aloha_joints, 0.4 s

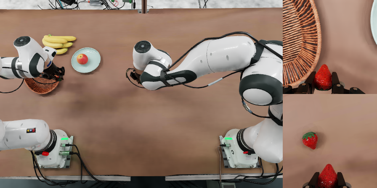R joints 43 30 15 -106 -10 136 75, 345 22 81, 0 1 -100, -20 -98 -1, 30. L joints 6 -5 -5 -159 0 153 -20, 376 535 74, -2 0 -100, 36 -93 -1, 28. Camera -81 16 1024, 35 1 -94, 0 -100 -1
[0.107, -0.083, -0.088, -2.777, -0.007, 2.675, -0.357, 0.31, 0.748, 0.527, 0.267, -1.846, -0.167, 2.377, 1.313, 0.34]

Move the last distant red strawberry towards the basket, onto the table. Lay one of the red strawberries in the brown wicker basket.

[0.192, -0.046, 0.010, -2.735, 0.004, 2.685, -0.213, 0.00, 0.860, 0.692, 0.274, -1.589, -0.225, 2.263, 1.307, 0.00]
